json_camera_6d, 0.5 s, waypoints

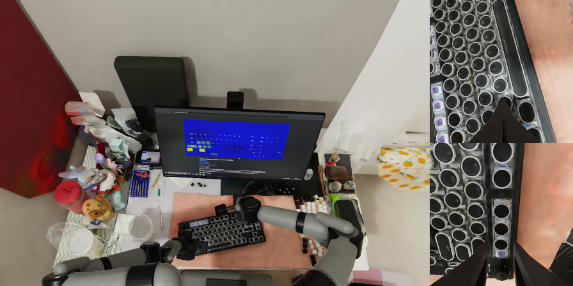R 110 283 1195, 1 49 87, -20 -85 48, 24. L -61 392 1150, 60 21 77, -4 97 -23, 0. Camera 1241, -2 -49 -87
{"right": {"position": [0.110, 0.283, 1.195], "rotation": [-0.981, 0.177, -0.086, -0.196, -0.854, 0.482], "gripper": 0.024}, "left": {"position": [-0.061, 0.392, 1.150], "rotation": [0.800, -0.110, -0.590, -0.038, 0.972, -0.233], "gripper": 0.000}}

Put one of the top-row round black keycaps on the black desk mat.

{"right": {"position": [0.111, 0.289, 1.206], "rotation": [-0.980, 0.177, -0.086, -0.196, -0.856, 0.479], "gripper": 0.024}, "left": {"position": [-0.062, 0.397, 1.151], "rotation": [0.803, -0.114, -0.585, -0.040, 0.969, -0.244], "gripper": 0.000}}
